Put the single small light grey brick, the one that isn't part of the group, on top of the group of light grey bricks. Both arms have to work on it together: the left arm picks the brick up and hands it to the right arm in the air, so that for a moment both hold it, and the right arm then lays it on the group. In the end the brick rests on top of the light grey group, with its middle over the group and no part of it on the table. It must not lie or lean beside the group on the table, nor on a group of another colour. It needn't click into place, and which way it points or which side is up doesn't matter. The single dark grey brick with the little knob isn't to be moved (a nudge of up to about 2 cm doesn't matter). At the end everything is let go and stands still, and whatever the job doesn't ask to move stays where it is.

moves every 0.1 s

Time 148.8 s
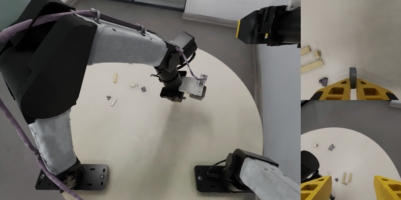C557 R556556338468553578594513530047 L528620330541591500468514406004

R457516482512474514495 L492460500496484474497
R457516480511474513495 L491460499495485474497
R457515480511473513495 L490460499495486473497
R457515479510473512500 L488460498494487473497
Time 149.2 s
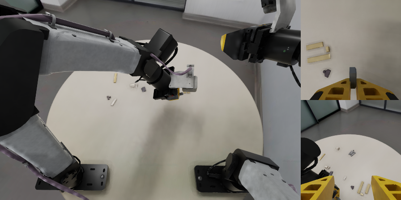C557 R545560334445538575583517552041 L525613329561579505487516402004

R457515478509472512500 L487460497494488473497
R456515478509472511500 L487460496494490472497
R456515478509471511500 L486459495494492472497
R456516476507471511500 L484459494493493472497
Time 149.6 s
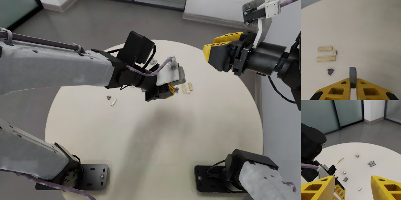C557 R533562330425522562565513575040 L520606328579560510503513401004

R457517476505471511495 L483458493494495472497
R458517476503472510495 L481458491494497472497
R459518477501472509500 L479457490494499472497
R460520480499472508500 L477456488494502472497
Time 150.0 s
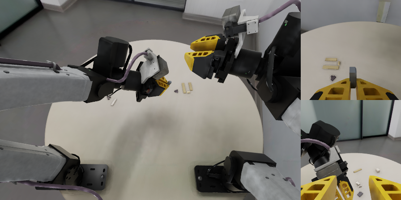C557 R520562325409509541541503591036 L514596327592536514512507401004

R462520482498473507500 L476454486495505473497
R466520482496475505500 L476456485495508475497
R475519484494481503500 L480464485496508481497
R481515485496485502500 L483470486495509487497
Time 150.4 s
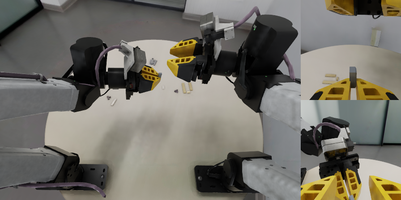C557 R510565323402504519519501598036 L508586325599513510510501400004

R485511487497487502500 L485472487497509490497
R487512488497489501500 L485471490501507491497
R489511489496490501500 L486475491502506493497
R491509490498492501500 L488479492502505495497
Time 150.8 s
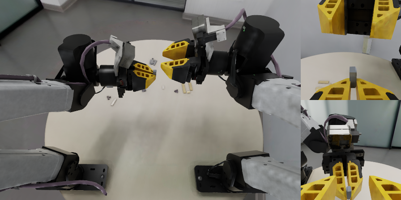C557 R507566322401503511511500599036 L505581323600506504504498400004

R492508491497493501500 L489481494503504495497
R492508491497493500500 L490481495504503495497
R493508492497493500500 L490483496503503496497
R493506493498493500500 L490486497501503497497
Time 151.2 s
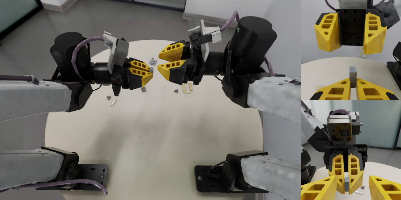C557 R504568321400502505505501600036 L503576321600501499499499400004

R494504493499494500500 L491487498502502497497
R496501493501495501500 L493490499
R497499494501496501500 L494494500
R498501495499497500500 L495496501
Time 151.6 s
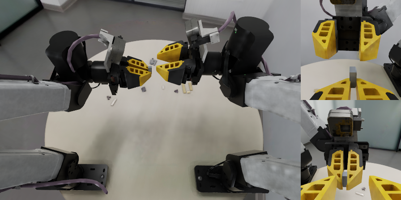C557 R504568321400502503503500600036 L502575320600499496496499400004

R498503494498497500500 L495495502
R498501495 L495495502503498499497
R498501495 L495495502503498499497
R499502497 L496496501
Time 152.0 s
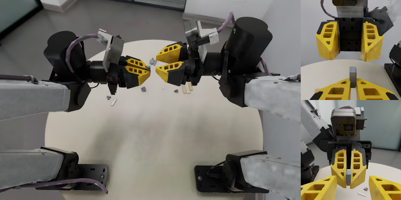C557 R503568320400501501501500600036 L501574321600499497497499400004

R500502498 L498496501
R500502499 L499496500
R500502499 L499496500
R500502500 L499497500
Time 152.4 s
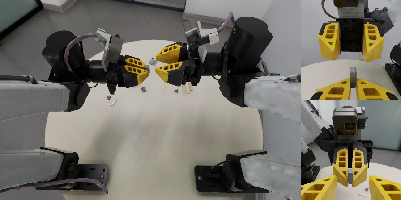C557 R503568320400501501501500600036 L501574321600499498498500400004

R500502500 L500498500
R500502500
R500502499
hold
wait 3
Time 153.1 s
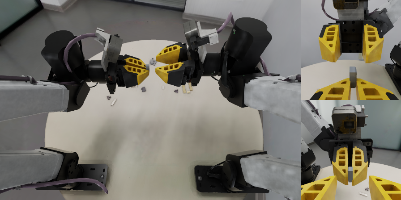C557 R503568320400501500500501600036 L501574321600498498498500400004

hold
hold
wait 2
R497499500
R493499499
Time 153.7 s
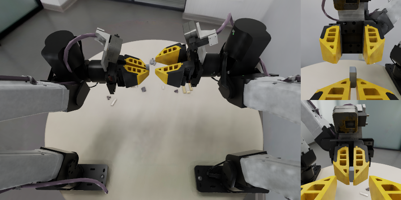C557 R502568319400501499499501600036 L501574321600498498498500400004

R491499500
R491500501
R494500503
R494501504499503500500
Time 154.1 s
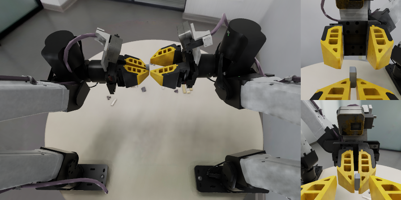C557 R500568317400501498498500600036 L501574321600498498498500400004

R493501505499503500500
R493501505499503499500
R496502506498503499500
R499500506500503500500
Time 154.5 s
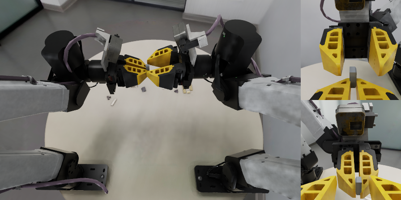C557 R498568317400502498498502600036 L501574321600498498498500400004

R500499506
R500499505
R500501505
R500500504
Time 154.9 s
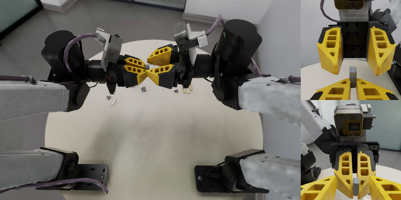C557 R498568318400501499499501600036 L501574321600498498498500400004

R500500503
hold
hold
hold
hold
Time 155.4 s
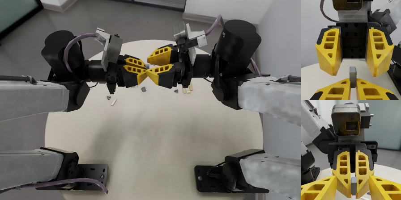C557 R498568319400502500500501600036 L501574321600498498498500400004

R500499500500500500465
R500499500500500500465
R500499500500500500488
hold
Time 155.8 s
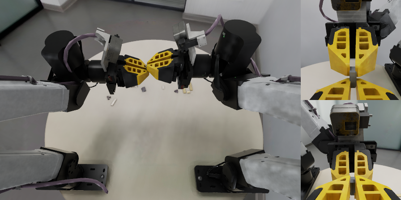C557 R498568319400502501501501600004 L501574320600499497497500400004

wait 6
L500499500500500500519
L500499501500500500519
L500500501500500500513
R500498500
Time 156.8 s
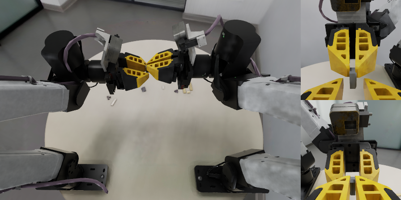C557 R498569319400502500500502600004 L501574320600498497497501400021

R500498501
R500498500
R503498500 L490500501
R506498501 L480500501
R505505512501504496497 L471499510499494501500
R504512523501507493497 L469500516496490501500
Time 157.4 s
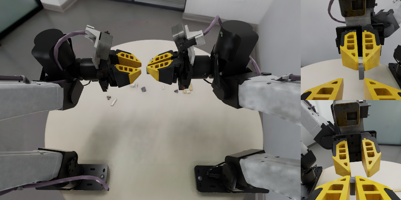C557 R498571319400505501501509600004 L494573324600499504504499400021

R503507524507508494497 L476498513499492500500
R502510534510510491497 L478496516501491500500
R502517540508512487497 L476497519498490500500
R502517541509512487497 L476498520497489500500
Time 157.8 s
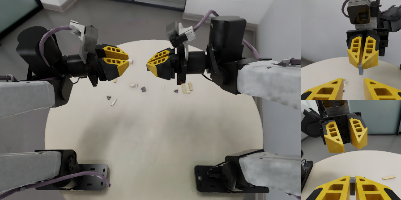C557 R498576328402516509510510599004 L486572330599499516516499401021

R502516544511512485497 L475497522498487500500
R502518545509512482497 L472497525498486500500
R502516539509509484497 L476497522499487500500
R502517540510508482497 L485498514500492500500
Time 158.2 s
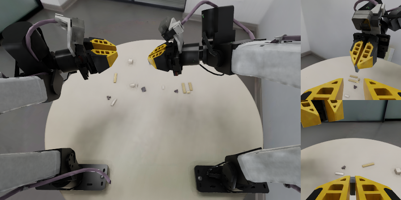C557 R498581339406530519521505598004 L479570336596499528528497404021

R501519541508508480497 L494502507499496500500
R500515534507506483497 L496503504
R500517535507505481497 L497502504
R500519537506504478497 L497502503
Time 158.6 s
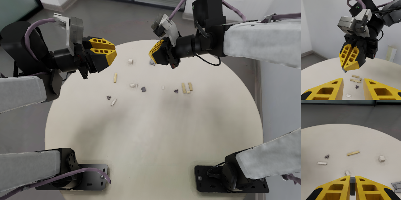C557 R499587350416549526528498596004 L478570337595499530530497405021

R499515530506502483497 L497502503
R500517532506502481497 L498502502
R501519534505501478497 L499502502
R500522541505500474497 L499502501
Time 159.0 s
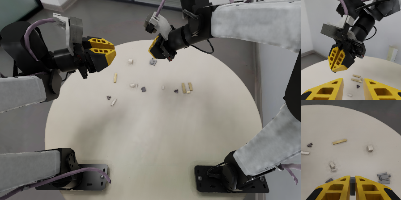C557 R499592360429565528529492595004 L477571338595499531531497405021

R501525542505499472497
R501526542505498472497
R502526541504497471497
R503527539504496471497
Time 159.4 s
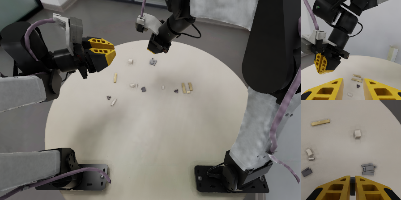C557 R499600371450583526524485596004 L477571338595499532532497405021

R503527539503495472497
R503528537503493472497
R503528534502493473497
R503523524503494480497
